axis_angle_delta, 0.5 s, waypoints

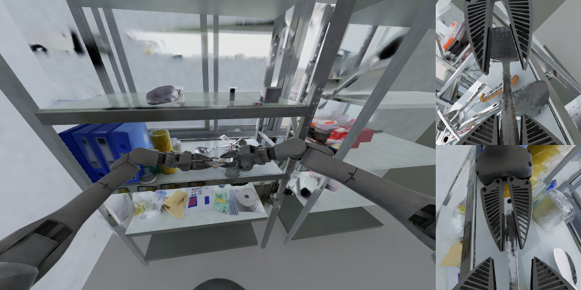R 565 -9 142, 39 78 -48, 80 -4 59, 41. L 590 60 111, 36 -85 -39, -69 4 -72, 24. Base. Camera 51 22 541, 87 -1 -50, 0 -100 1

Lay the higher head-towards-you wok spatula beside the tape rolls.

right position: -1.5 -0.9 1.2; rotation: -0.98 0.15 -0.13 0.5; gripper: 4.2
left rotation: -0.30 0.84 0.45 0.1; gripper: 0.0
base: 0.0 0.0 0.0
